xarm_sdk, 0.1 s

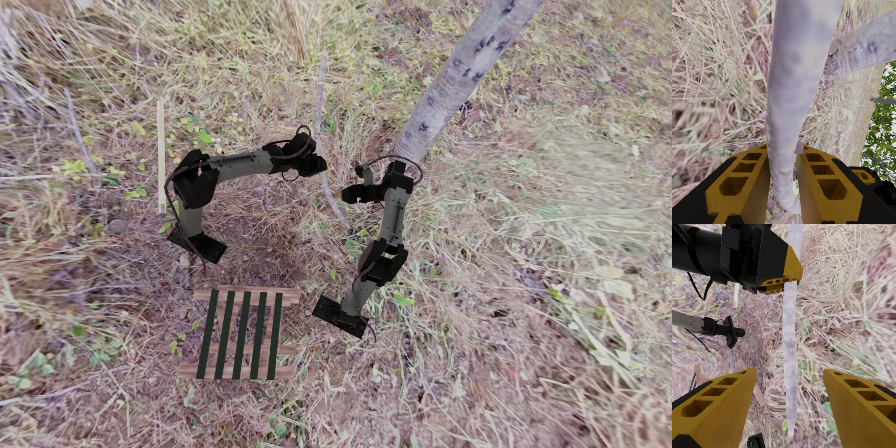R 394 -119 273, -10 73 -68, 68 -45 -58, 67. L 458 19 225, 50 -52 -69, 35 -61 71, 20. Camera -3 -129 1100, 31 0 -95, 44 -89 14
right.set_servo_cartesian([393.9, -118.7, 273.5, -139.7, -27.0, 35.7])
right.set_gripper_position(605)
left.set_servo_cartesian([457.7, 19.3, 224.8, 133.9, -7.2, 37.1])
left.set_gripper_position(184)

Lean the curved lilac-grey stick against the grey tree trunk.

right.set_servo_cartesian([392.7, -116.9, 271.6, -139.3, -26.8, 35.6])
right.set_gripper_position(599)
left.set_servo_cartesian([458.1, 19.4, 224.9, 133.9, -7.4, 37.3])
left.set_gripper_position(0)
